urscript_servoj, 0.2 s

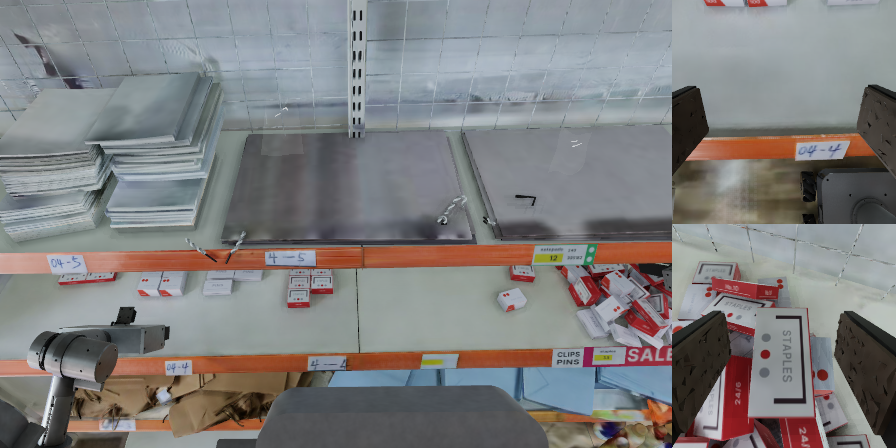R joints 98 -83 -34 -85 56 84 -55, 527 -662 114, 71 26 -66, 36 -93 2, 54. L joints 94 112 -87 -136 6 95 -11, 366 442 113, 55 -1 -83, -1 -100 0, 78. Camera -87 27 918, 68 2 -73, 0 -100 -3
servoj([1.7078, -1.4551, -0.5893, -1.4861, 0.9851, 1.4591, -0.9683]) # right
rq_move(78) # right
servoj([1.6332, 1.9542, -1.5140, -2.3768, 0.0993, 1.6531, -0.1962]) # left
rq_move(0) # left

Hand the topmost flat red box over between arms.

servoj([1.7195, -1.4630, -0.5981, -1.4600, 0.9755, 1.4346, -0.9863]) # right
rq_move(79) # right
